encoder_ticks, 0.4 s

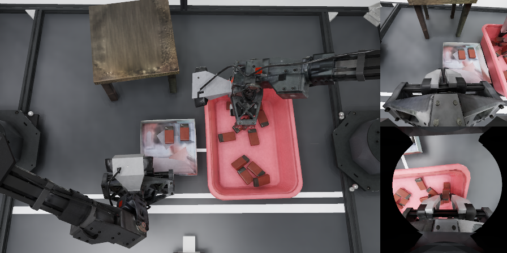R joints -16 13 25 -9 54 -9, 116 -129 47, 11 -3 -99, 99 0 11, 23. L joints -27 28 15 -139 -80 40, -31 110 54, 75 4 -66, 5 -100 0, 2. Camera -172 0 795, 29 -1 -96, 0 -100 1
1864,2193,2334,1947,2667,1940,23,1739,2361,2215,466,1135,2506,2

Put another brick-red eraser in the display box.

1873,2160,2249,1954,2792,2018,12,1739,2361,2215,466,1135,2506,0
